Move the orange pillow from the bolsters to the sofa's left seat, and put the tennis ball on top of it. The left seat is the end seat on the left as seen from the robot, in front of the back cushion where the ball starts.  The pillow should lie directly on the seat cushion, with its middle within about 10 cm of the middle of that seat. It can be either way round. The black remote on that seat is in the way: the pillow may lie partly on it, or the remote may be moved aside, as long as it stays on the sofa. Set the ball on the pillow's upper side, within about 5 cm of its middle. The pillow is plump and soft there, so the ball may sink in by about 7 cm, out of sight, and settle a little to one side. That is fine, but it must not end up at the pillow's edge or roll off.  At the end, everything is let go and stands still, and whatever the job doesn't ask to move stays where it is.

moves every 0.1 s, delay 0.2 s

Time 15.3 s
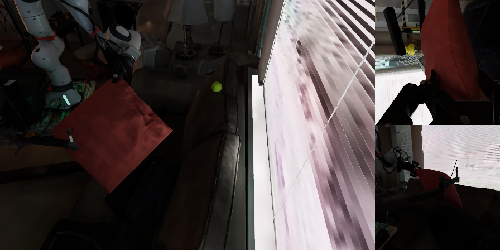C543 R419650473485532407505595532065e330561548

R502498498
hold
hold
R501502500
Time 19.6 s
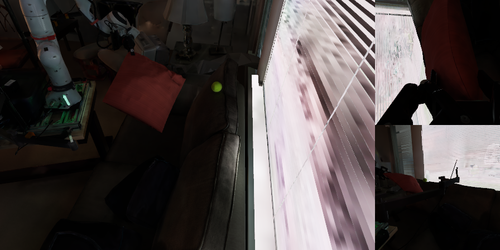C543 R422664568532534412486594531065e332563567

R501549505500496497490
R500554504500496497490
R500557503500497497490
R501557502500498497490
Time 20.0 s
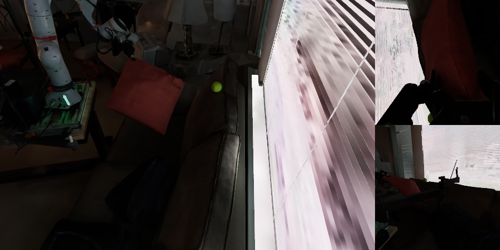C543 R421675570536534413485594530065e337566571

R502557502500498496490
R503556502500499496490
R504556502500499496490
R504557501500500497490
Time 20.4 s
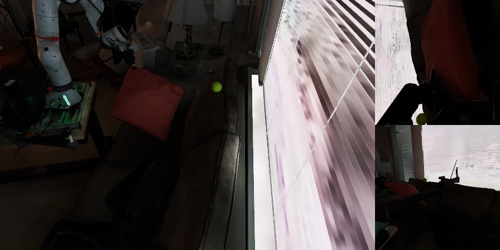C543 R420690570537533413484594529065e347571576

R504557501500500497490
R504557502500500497490
R503557502500499497490
R503557502500499497490
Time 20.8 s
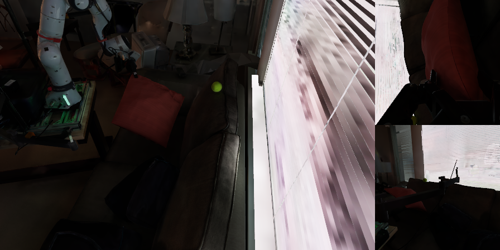C543 R420705570537533413484594529065e356579580

R502557501500499496490
R501558501500499496490
R500558501500499496490
R500557501500499497490
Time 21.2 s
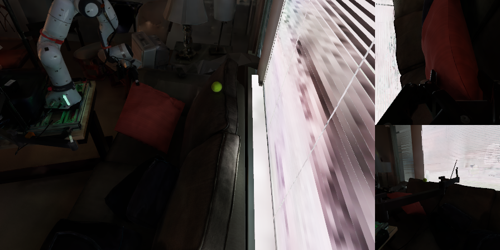C543 R421719570537533413484594529065e365589585

R497557504500498497490
R494556506500496498490
R492552507500495498490
R488554510501494499490
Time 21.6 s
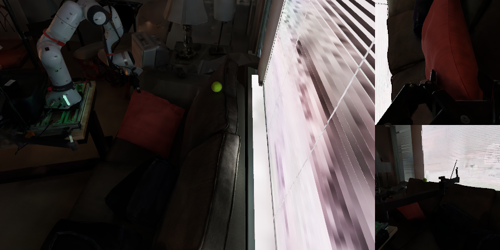C543 R420734571538533414484594529065e370601590

R485558511502494500490
R484557510502494500490
R483560510502494501490
R482562509502494501490
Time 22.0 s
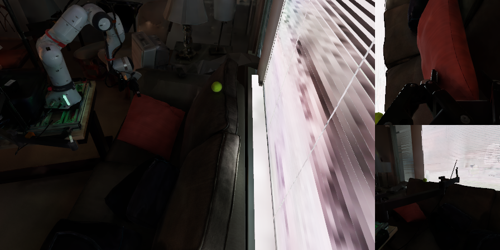C543 R418744575543532415482595526063e372610595

R483560508503495501490
R482562507503495502490
R481564507503494502490
R481562507503495502490
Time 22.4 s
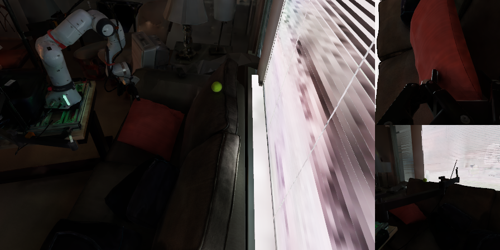C543 R415756579548531418480595524062e372620600

R480565507504494503490
R480566507504494503490
R480564506504495503490
R482554503505497503490
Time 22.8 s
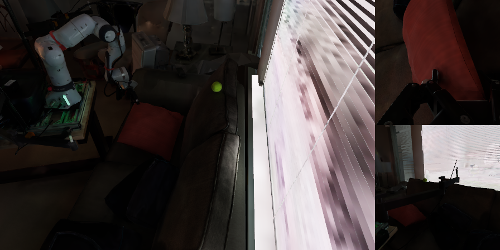C543 R412767582553531421477595521061e371630605

R483551503505497503490
R484547503506498503490
R485546503506497503490
R485545504506497503490
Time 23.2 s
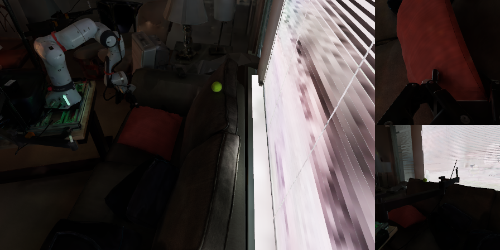C543 R409776584556530423475595519061e370639607

R486543504507497504490
R486542504507497504490
R486541504507498504490
R486540504508498504490
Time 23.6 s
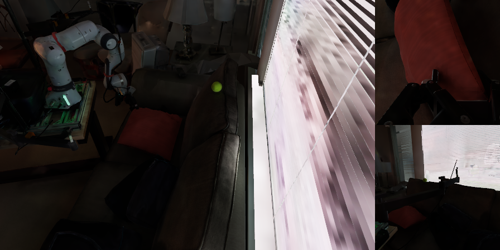C543 R408780585557529423475595517061e369643608

R486541505508497504490
R486539504508497504490
R487536504508498504490
R487534503508498504490
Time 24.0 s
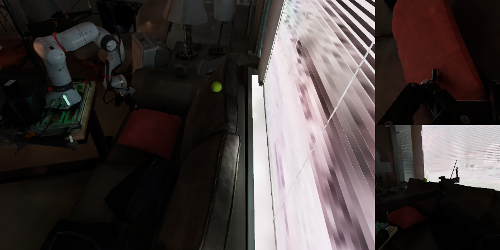C543 R407782585558529424475595517061e368646609

R488532503508498504490
R488531503507498504490
R488531502507498504490
R488529502507499504490
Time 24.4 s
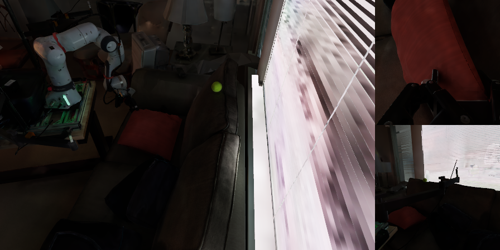C543 R407784586558529424475595517061e368648609

R490525503507499504490
R493518503506500504490
R495514504505501504490
R496511504504501505490
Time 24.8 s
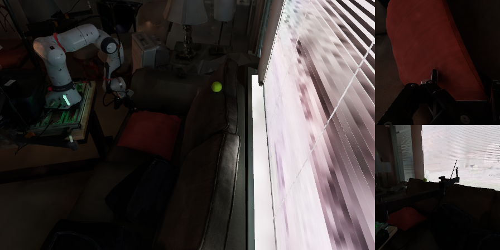C543 R405788585560531426475595519063e367650609

R496510503504501504490
R496510503504501504490
R496509503503501504490
R496509503503501504490
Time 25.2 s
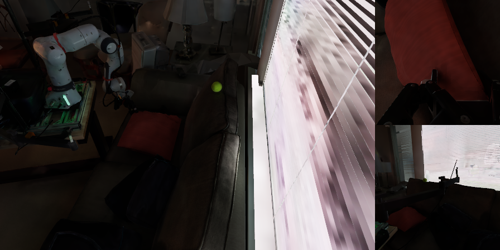C543 R405789586560532427474595520063e367650609

R496508503503501504490
R496508503503501504526
R496508503503501504526
R496508503503501504526
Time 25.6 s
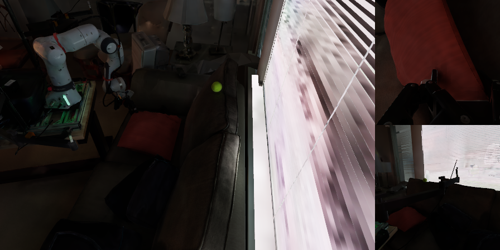C543 R405789586560532427474595520063e367650609

R497501499500502502521
R500492495498502500513
R501491495497501499500
R500491496497501499500
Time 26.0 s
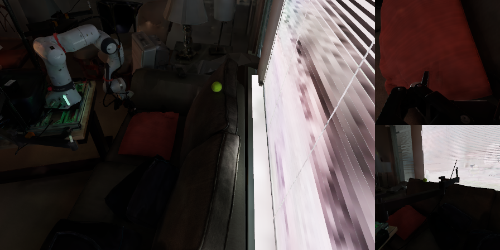C543 R404793587559538428470592524087e367651609

R500491497
R499491498
R498493499
R498494499
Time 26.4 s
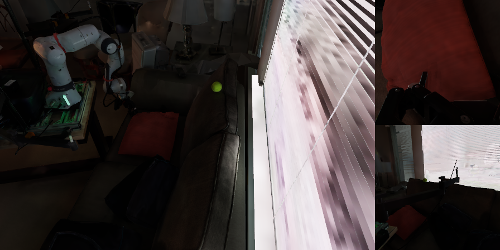C543 R405793587559537428471593524089e367651609

R498495500
R499496501
R494491511504500501500
R489486522508499502500
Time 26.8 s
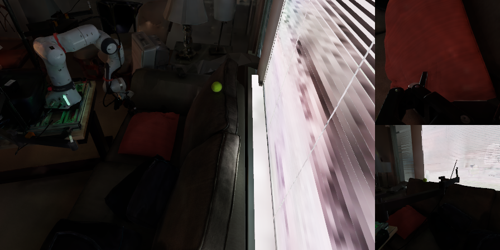C543 R404792586558535427471593522089e367650609

R484480531511499502500
R481475534514499502500
R487463526517500500500
R493452515518501497500
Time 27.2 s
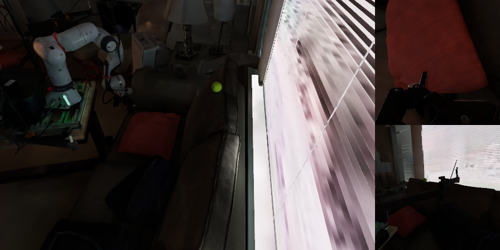C543 R402788592558539429470592526089e367645610

R502441501518503495500
R507435492518503494500
R510432487518503493500
R511431486518503492500
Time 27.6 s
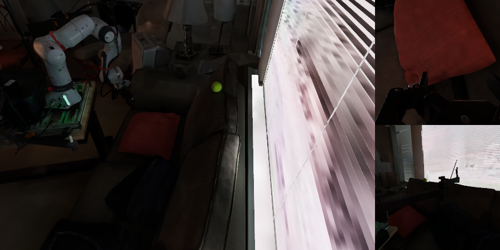C543 R401775598559546433474589537089e367629609

R510430487518503492500
R509430489518503492500
R509430491518502492500
R509430492518502492500
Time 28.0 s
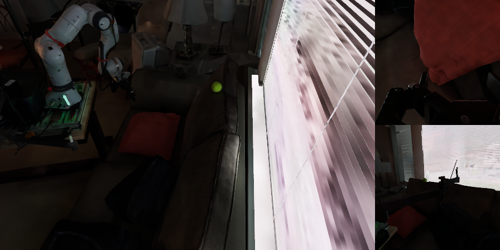C543 R406755594560548437483585549089e366608601

R505451495515501494500
R501471498511500497500
R498489501508499499500
R497501504506498499500
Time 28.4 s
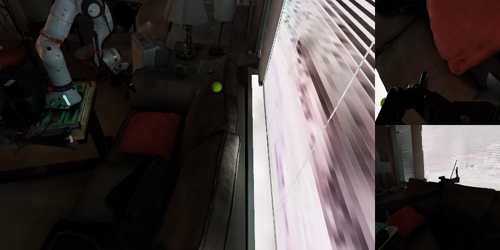C543 R410736591562551440492580559089e360590592

R497506505506498500500
R499507506506498500500
R500505505504499500500
R501502503
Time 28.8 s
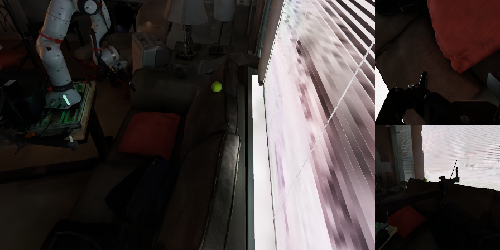C543 R409734591563552442492578562089e358586590

R501501502
R501500502
hold
hold
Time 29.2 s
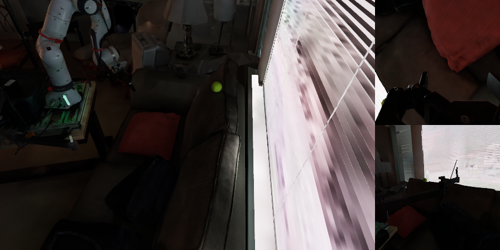C543 R409735592563554444491576564089e358586590

hold
R503499485501502502460
R505499470501504503460
R506499456502506505460
R505498460501505504460
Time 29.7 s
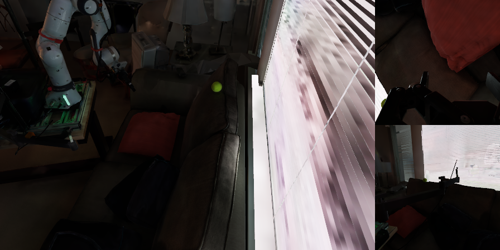C543 R409735591562554444491576564082e359586589

R504497458501505504460
R503496458501504505460
R503496454501504506460
R502495462500503505460
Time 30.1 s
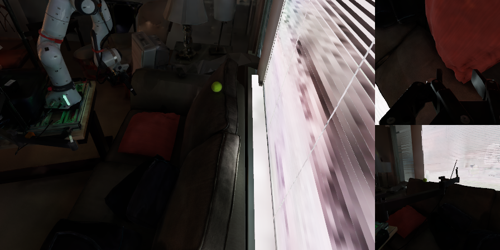C543 R411736579557558442493574567046e361584583

R503495460500503505468
R503495459500504506477
R504495454500504506486
R503495462500503506500
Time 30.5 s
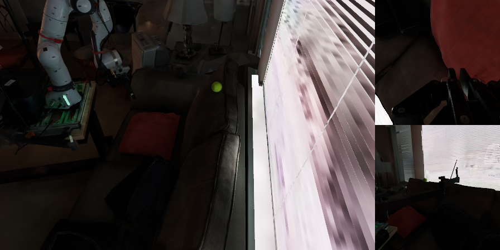C543 R412736568551561440494572569009e361581577

R504495460500503506500
R504495458500503506500
R505496453501504506500
R503496462500503506500
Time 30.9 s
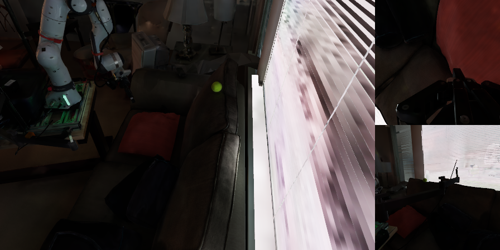C543 R413735556545565439494571570000e362580571

R503497460500503506500
R503497459500503506500
R503498454501504506500
R502498462500503505500
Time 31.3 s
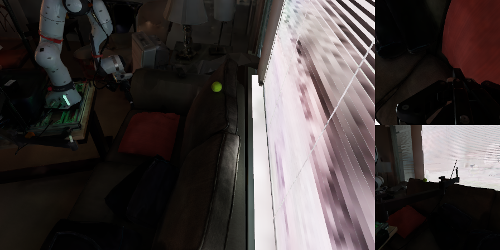C543 R414735544539568438495569572000e362578565

R502499460500503505500
R503501459500503506500
R503503454501503506500
R505503463500502505500
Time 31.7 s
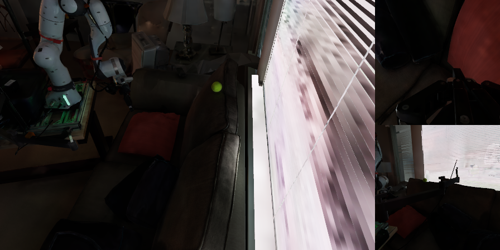C543 R413736533533570437496568573000e363578559

R505505460500502505500
R504509459500502505500
R503512454500503506500
R503513462500502505500
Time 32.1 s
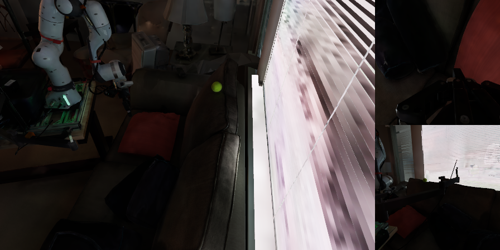C543 R413736521528572437496566575000e364578554

R502517460500502505500
R501520459500502505500
R500523454500502506500
R501520461500501506500
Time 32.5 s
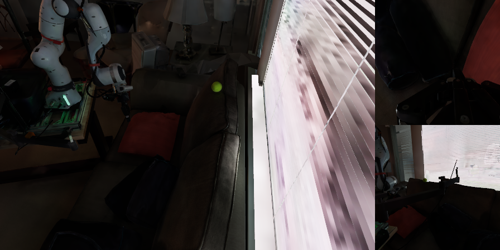C543 R412738510523574437498565576000e365579549

R500522460500501505500
R499524458500501505500
R497527454500502505500
R499524462500501505500
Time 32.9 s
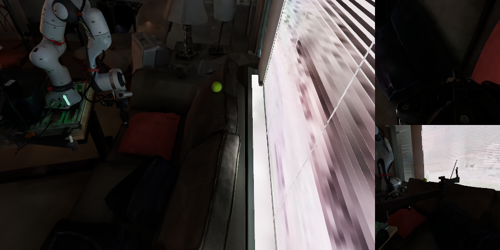C543 R410742500518576437498564577000e368582543

R498526461500501504500
R497528461499501504500
R495531457499501504500
R496527464500501504500
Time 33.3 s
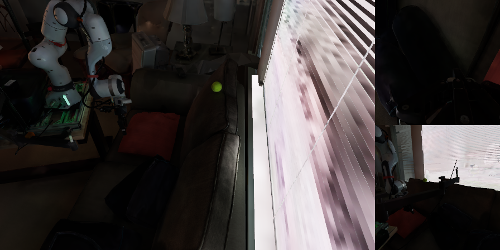C543 R408747489514577438498563577000e372587538

R495529462500501503500
R495530460500501503500
R494532456500502503500
R496528464500502503500
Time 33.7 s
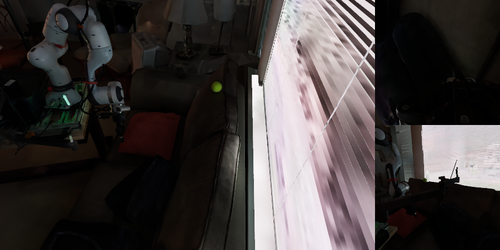C543 R405752480511578438498563578000e374592532

R495529463500502503500
R495530461
R493532457500501503500
R495528464
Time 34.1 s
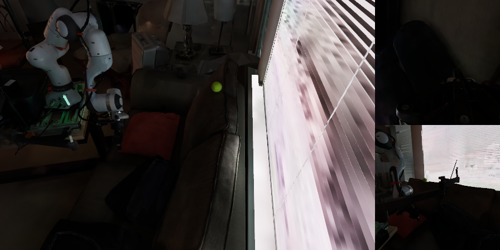C543 R402758470507578438499562578000e376598526

R494532463
R494535463500500503500
R493539461
R492544461500500503500
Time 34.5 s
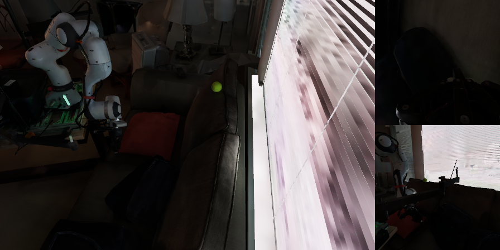C543 R399764461505579439500562579000e377605519

R492548461
R493548465
R495551468
R496554471500499501500
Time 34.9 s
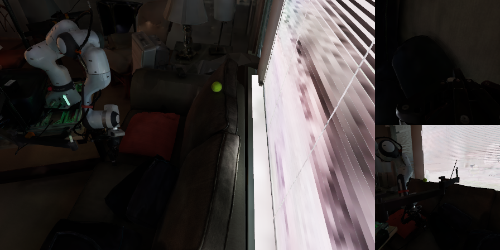C543 R395773451502579439500561579000e378614512

R498552476
R499554476
R501555475
R502548478
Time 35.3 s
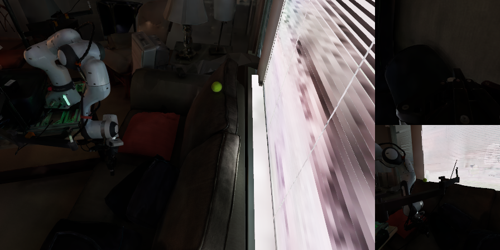C543 R392784443501579438500562579000e377625505

R510541478
R518534478
R525525479500497501500
R527519480
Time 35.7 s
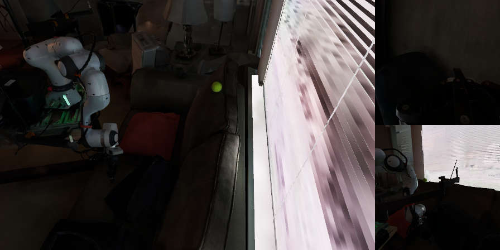C543 R392794437501579439501561579000e376635501

R526515482
R524514483
R521513484500498502500
R519513484500498502500
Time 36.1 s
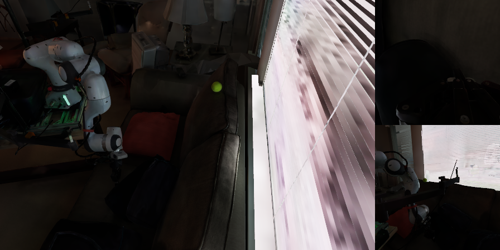C543 R399796432502579439501561579000e375641500

R517512486499498502500
R512512489499497502500
R510512491499497502500
R509511492499497502500
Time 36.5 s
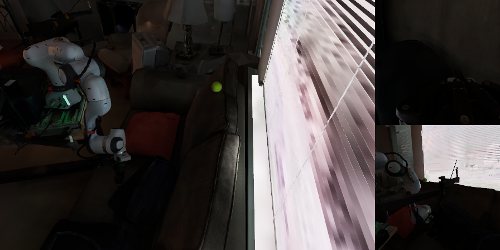C543 R404796429502579439502561579000e374643499

R510511491499498502500
R511511491499498502500
R511511491499498502500
R509511493500497502500e495516497
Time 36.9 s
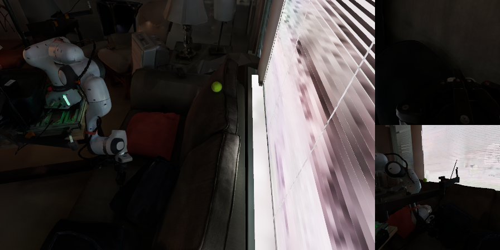C543 R406797427502579439501561579000e374645498

R507510495500497502500e496514497
R505511496500497502500
R504511498
R503511499
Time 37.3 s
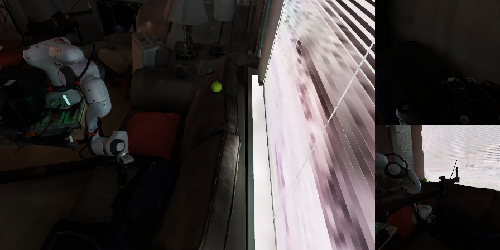C543 R408797426502579439501561579000e373646498

R503511499
R503510500
R502508500
R502506500
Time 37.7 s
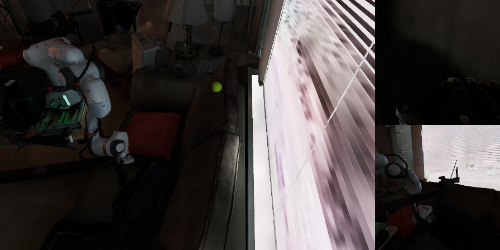C543 R409798425502579439499561579000e373647498

R501504500
R501504501
R501504501
R500504501
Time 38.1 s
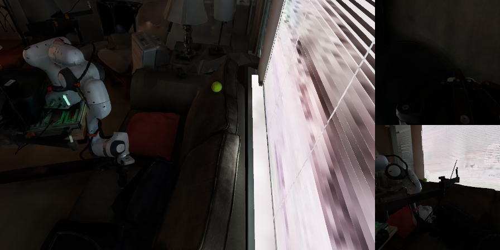C543 R409799425502579439499561579000e373648498

R500503501
R500503501
R492496512
R483489522
R478484528
R480466540498501498540
R485447546497502495540
R496428549494503493540
R497434538495503494540
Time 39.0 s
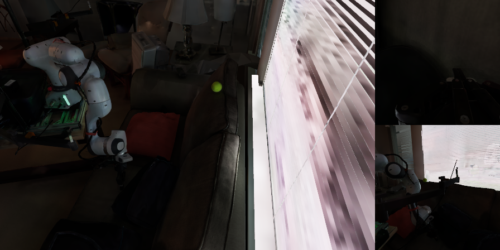C543 R406798431503580440498560580007e374644499

R500428539494503493540
R500426541494504492540
R501421545493504490540
R497435536494503493540
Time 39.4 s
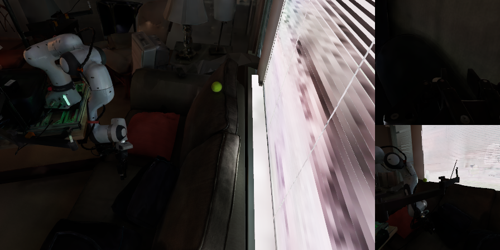C543 R409784441507578438503562578041e378629505

R498432538494502492535e489432528
R499429540494503491526e484431530
R503424545494503489518
R499438536495503491509
